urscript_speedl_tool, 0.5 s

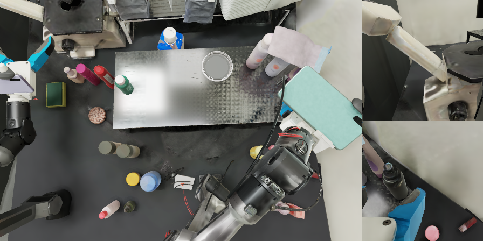R 321 593 124, 53 71 47, 67 0 -74, 85. L -507 647 370, -11 1 99, 99 13 11, 157. Camera 855, -1 99 15, 100 1 0

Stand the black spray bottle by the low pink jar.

speedl(in_tool([0.000, 0.002, 0.001, 0.00, 0.00, 0.00]), a=5) # right
rq_move(116) # right
speedl(in_tool([0.000, 0.000, 0.000, 0.00, 0.00, 0.00]), a=5) # left
rq_move(0) # left
